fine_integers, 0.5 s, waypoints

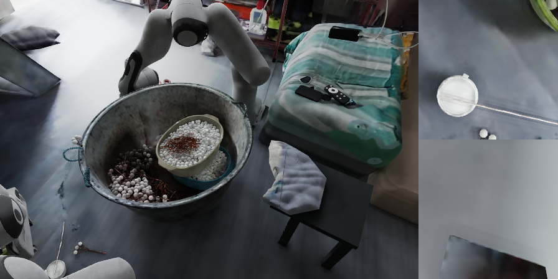R 469 -305 27, -7 14 -99, 95 32 -2, 61. L 306 432 218, -5 0 -100, 84 -55 -4, 77. Camera -321 485 1065, 29 -57 -77, -89 -46 0
46941,-30464,2693,-17585,-24373,-1102,6107,30594,43185,21765,-27396,-14824,629,7742

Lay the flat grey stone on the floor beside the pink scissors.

47686,-30543,1989,-17509,-24548,-1315,7800,30592,43185,21780,-27398,-14821,623,7800
